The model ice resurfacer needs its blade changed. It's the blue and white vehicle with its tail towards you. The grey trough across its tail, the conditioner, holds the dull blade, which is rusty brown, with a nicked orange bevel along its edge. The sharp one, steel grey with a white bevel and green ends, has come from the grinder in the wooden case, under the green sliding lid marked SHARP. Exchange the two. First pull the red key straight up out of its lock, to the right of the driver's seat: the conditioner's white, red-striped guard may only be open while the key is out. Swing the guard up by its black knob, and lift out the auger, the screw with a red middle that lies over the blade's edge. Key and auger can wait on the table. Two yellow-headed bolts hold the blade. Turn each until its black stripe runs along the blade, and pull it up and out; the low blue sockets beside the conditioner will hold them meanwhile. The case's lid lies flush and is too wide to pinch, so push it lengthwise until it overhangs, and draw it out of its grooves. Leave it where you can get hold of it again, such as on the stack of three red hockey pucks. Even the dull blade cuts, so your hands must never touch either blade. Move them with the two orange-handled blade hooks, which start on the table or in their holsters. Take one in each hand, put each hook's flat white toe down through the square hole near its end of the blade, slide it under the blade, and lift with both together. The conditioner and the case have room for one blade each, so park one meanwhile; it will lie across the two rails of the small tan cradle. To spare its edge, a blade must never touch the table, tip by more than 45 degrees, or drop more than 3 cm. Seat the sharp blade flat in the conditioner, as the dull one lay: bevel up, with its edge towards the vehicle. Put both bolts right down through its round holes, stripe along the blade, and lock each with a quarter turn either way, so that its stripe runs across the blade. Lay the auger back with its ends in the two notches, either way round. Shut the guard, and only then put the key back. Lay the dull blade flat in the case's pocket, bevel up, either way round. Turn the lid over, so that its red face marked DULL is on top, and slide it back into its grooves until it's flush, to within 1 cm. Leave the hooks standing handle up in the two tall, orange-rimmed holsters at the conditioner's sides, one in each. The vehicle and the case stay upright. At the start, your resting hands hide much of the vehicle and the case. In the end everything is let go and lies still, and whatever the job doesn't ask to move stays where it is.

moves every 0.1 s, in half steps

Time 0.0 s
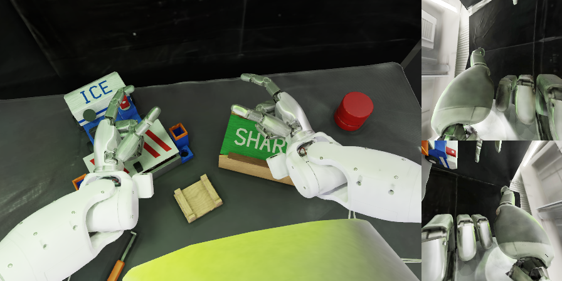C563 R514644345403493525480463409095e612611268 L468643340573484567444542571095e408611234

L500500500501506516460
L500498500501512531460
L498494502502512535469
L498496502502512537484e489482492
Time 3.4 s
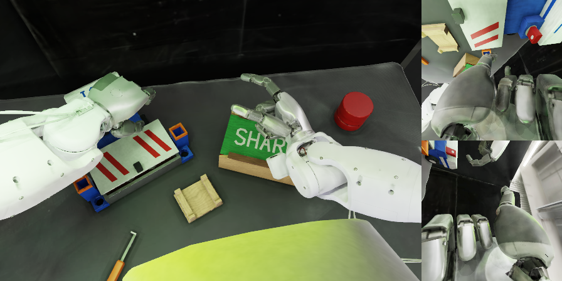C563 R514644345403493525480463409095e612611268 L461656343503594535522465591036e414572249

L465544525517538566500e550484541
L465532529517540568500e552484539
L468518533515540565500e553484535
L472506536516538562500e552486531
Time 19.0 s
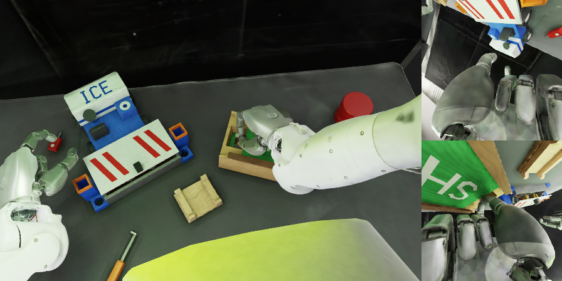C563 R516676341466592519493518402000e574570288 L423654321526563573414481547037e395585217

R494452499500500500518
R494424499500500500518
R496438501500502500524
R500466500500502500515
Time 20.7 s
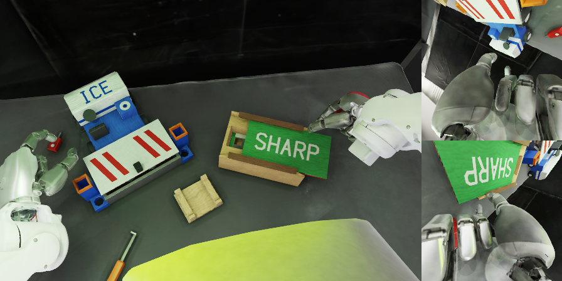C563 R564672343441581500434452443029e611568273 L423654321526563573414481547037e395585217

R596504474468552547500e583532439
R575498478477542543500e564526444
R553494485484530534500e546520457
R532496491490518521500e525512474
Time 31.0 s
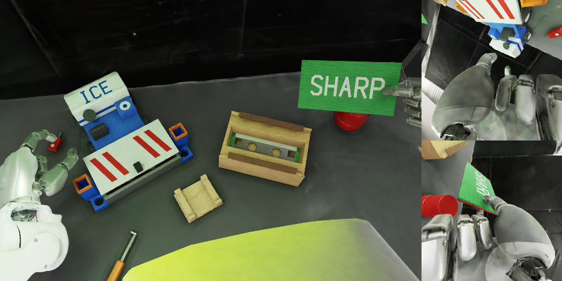C563 R592645352409529530459430442007e636586245 L423654321526563573414481547037e395585217

hold
R502502500e500500500
R500504502503500496496e500502502
R499504504508498491496e500504502
R497504508510496488496e497506504
R496508510511494484496e497508506
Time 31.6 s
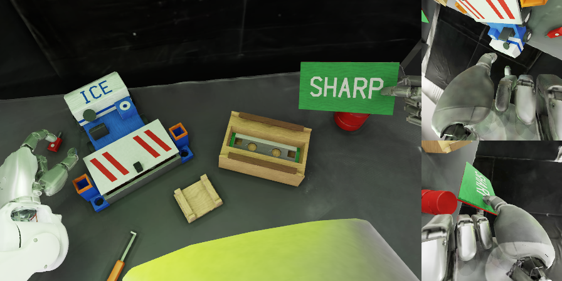C563 R591646353411535529455436438007e636587245 L423654321526563573414481547037e395585217

R496508510513492482496e497508506
R500508512516494478496e497510506
R497508516518492475496e497512506
R495508515523490473496e497516506
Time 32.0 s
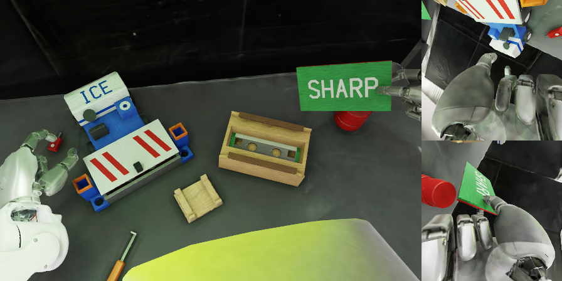C563 R591647355416545529450451429007e635589246 L423654321526563573414481547037e395585217

R497506516525490474496e497518504
R497506516525490472496e495518503
R495502517527490470496e495520503
R495500515531488471496e496522501
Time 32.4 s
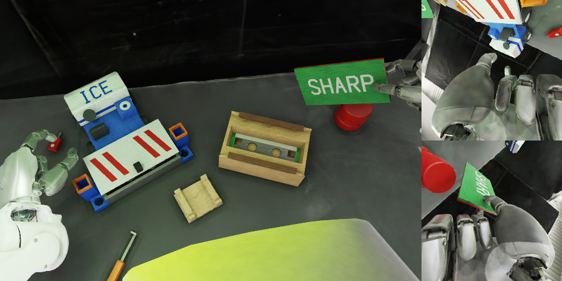C563 R589648359426558534449483416007e634593247 L423654321526563573414481547037e395585217

R496500513532488469496e496522499
R496500511532488469496e496524497
R496496510534486469496e497526495
R499498506534486469496e497526493
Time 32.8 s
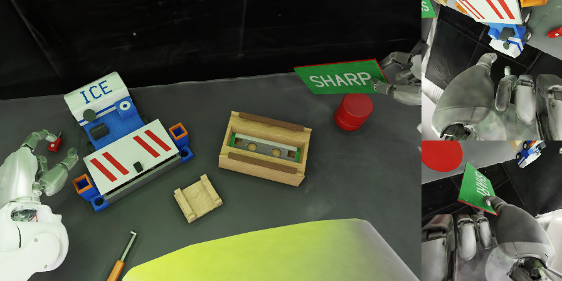C563 R588647361437565543458517411007e634598246 L423654321526563573414481547037e395585217

R500498502533488471496e498526489
R502498498532488469496e498526488
R503500494532486469496e498524486
R506502491531486471496e498524486
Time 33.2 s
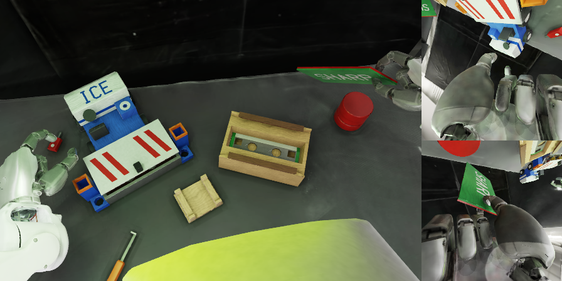C563 R589646361447566553475548416007e633604243 L423654321526563573414481547037e395585217

R510504489529488470496e499522482
R511506486525490470496e499520482
R511508484523490471496e499518480
R511510482523488473496e499518480
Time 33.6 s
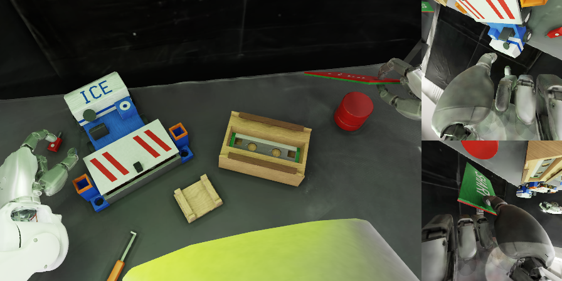C563 R591647358457565562496568426007e633608239 L423654321526563573414481547037e395585217

R515512480521488473496e499516480
R517512481516490474496e501512480
R515512482514492476496e501510482
R515514484512494480496e501510484
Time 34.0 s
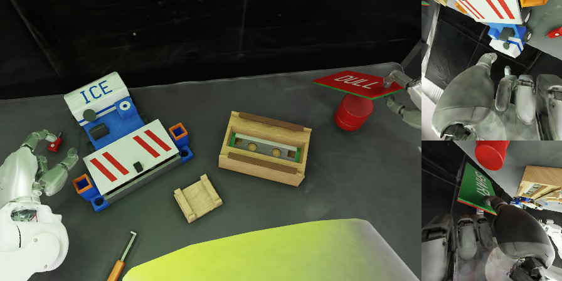C563 R594649354465565568515575436007e634611235 L423654321526563573414481547037e395585217

R513512486509494483496e500508486
R512510488506496487496e500506488
R510508491506498491496e501504492
R505506495503498494496e501502496
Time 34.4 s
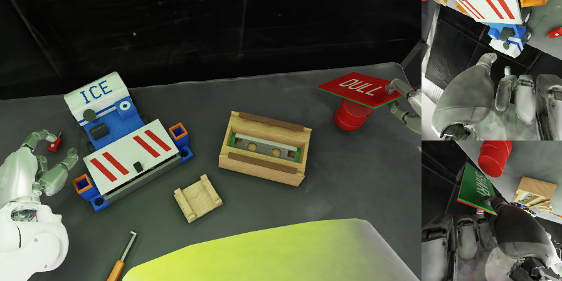C563 R596651351469564570524577440007e634612233 L423654321526563573414481547037e395585217

R504502499e500500498
hold
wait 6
R502512500
R502524500
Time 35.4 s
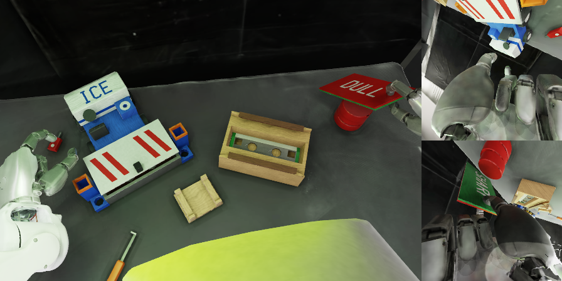C563 R596652351469564570524577440006e633612233 L423654321526563573414481547037e395585217

R500528500
R502520500
R503518494
R504522489
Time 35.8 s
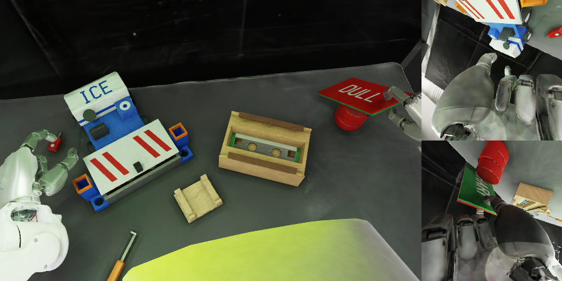C563 R597657351469564570524577441006e632615233 L423654321526563573414481547037e395585217

R502518490
R502520490
R504526487
R505530485
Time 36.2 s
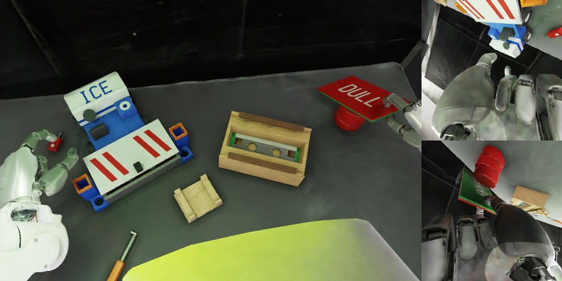C563 R598660349469563571524577441007e632616232 L423654321526563573414481547037e395585217

R504526487
R504530487
R504536487
R502538486
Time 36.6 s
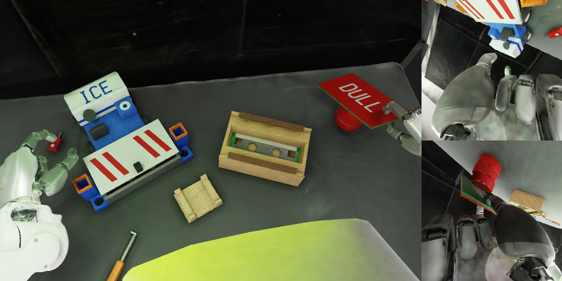C563 R599665347469563571523578442009e631618232 L423654321526563573414481547037e395585217

R502538486
R500526490
R499530492494500497514
R502542490494498497513
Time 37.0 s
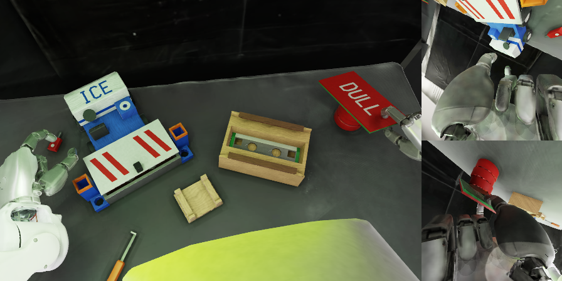C563 R599670345469563571524577441014e630620232 L423654321526563573414481547037e395585217

R500536490494498497510
R498510500500500500510
R500516498500500500509
R498514498500500500514
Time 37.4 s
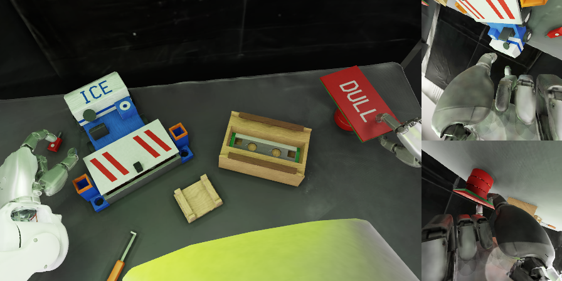C563 R600674344469564570524577440025e628622232 L423654321526563573414481547037e395585217

R498508500500500500511
R504504489500500500506
R508502477
R507500481
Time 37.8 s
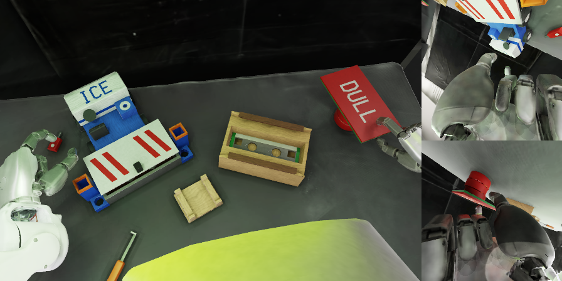C563 R601675341469564570524576440036e629621230 L423654321526563573414481547037e395585217

R507500481
R508498477
R508500475
R509500473
